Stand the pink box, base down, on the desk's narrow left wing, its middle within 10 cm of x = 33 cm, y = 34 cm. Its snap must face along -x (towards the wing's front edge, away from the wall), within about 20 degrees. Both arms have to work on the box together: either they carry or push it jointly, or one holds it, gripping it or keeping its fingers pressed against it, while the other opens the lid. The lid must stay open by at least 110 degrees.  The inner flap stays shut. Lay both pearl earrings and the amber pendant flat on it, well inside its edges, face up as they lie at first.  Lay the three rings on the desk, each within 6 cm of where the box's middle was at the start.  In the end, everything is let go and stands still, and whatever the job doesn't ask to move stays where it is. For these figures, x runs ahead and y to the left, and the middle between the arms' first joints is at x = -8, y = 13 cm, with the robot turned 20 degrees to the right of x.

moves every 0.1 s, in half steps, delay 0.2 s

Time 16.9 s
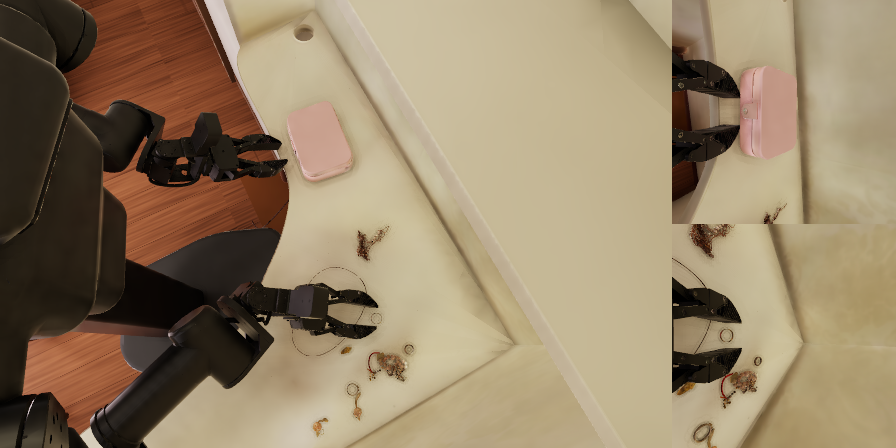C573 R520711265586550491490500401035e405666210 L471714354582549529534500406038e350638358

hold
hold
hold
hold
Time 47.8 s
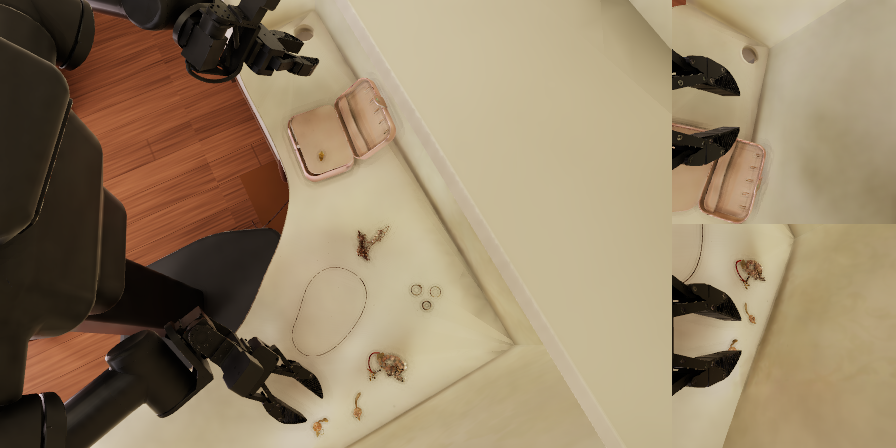C573 R490707220567550445436500423042e383654203 L487681392556570543562500421044e372634394

R507506486e497504512
Re494500511
hold
hold
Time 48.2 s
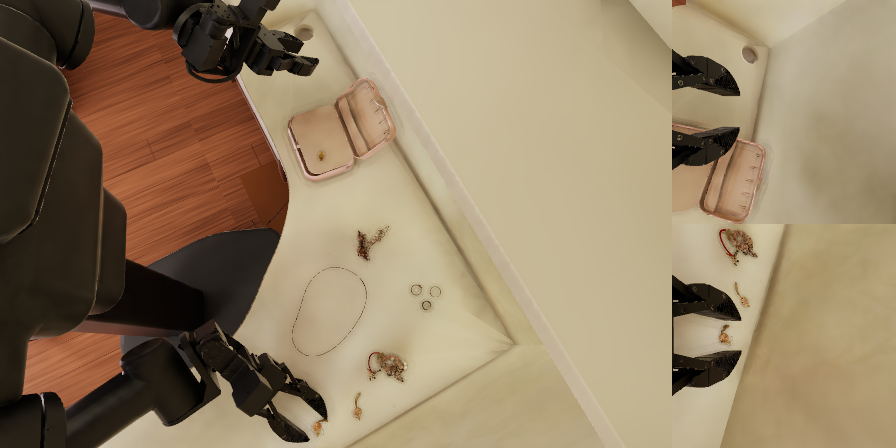C573 R492711216565550442433500425042e383655205 L487681392556570543562500421044e372634394

hold
R507514497500506500500
R517528494500510500500
R519528493500508500500
R516522491
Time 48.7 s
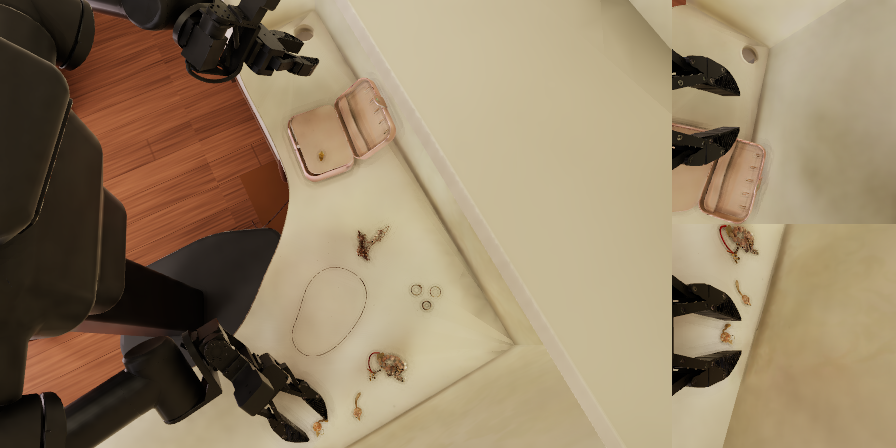C573 R493714216563550440431500427042e384656207 L487681392556570543562500421044e372634394

R510514493
R505508496
R502506499500502500460
R500504500501502502460e508502494
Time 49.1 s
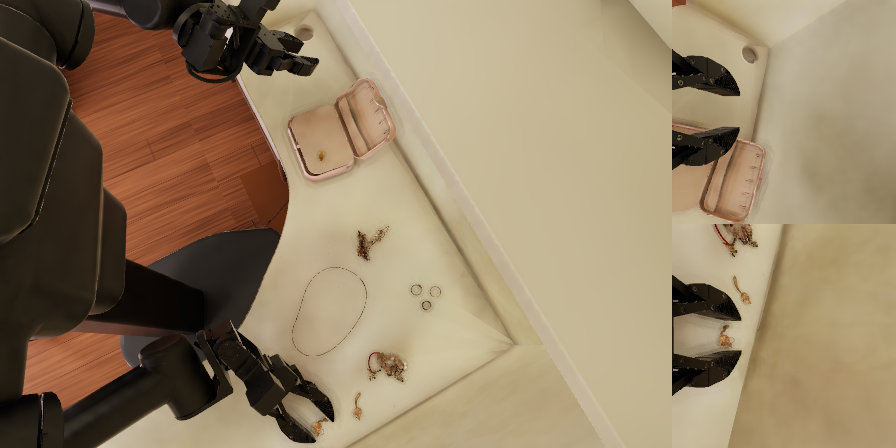C573 R495716214562550439430500429042e386658209 L487681392556570543562500421044e372634394

R497506499501502502467e507502492
R498506501501500502473
R496506502501500502473
R496506502501500502473
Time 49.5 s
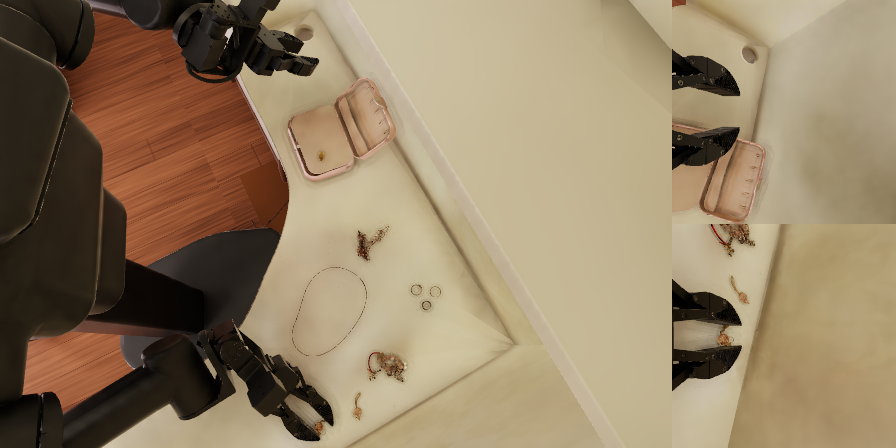C573 R495716214562549439429501429028e387659209 L487681392556570543562500421044e372634394

R498496501
R498486501
R494466505
R493446508
R498460505
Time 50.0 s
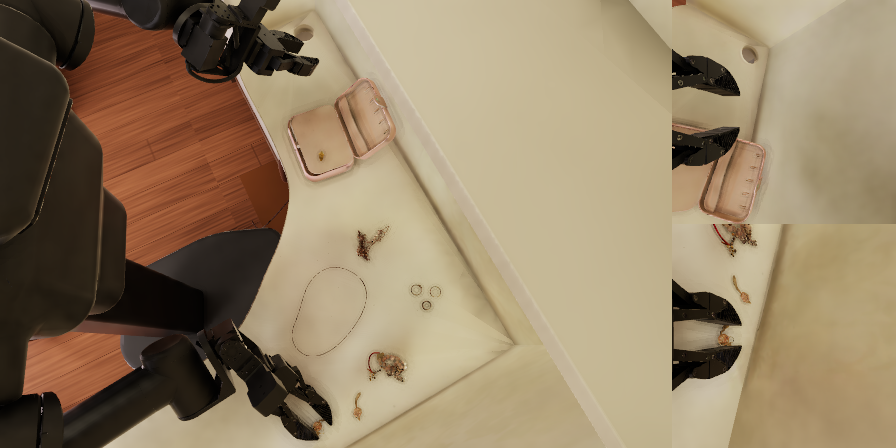C573 R494715215560551439429499429028e387658208 L487681392556570543562500421044e372634394

R503480501
R504492498
R504490498
R504490498
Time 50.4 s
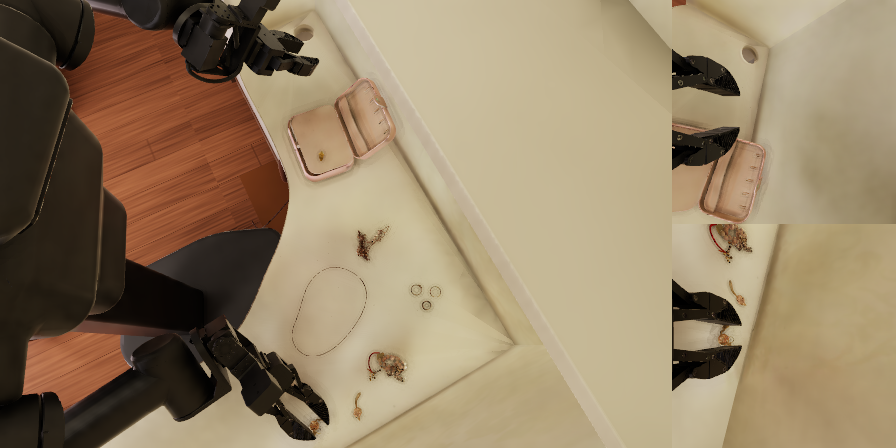C573 R493711216561551439429500429028e386657207 L487681392556570543562500421044e372634394

R504492498
R502494499
R502496499
hold
hold
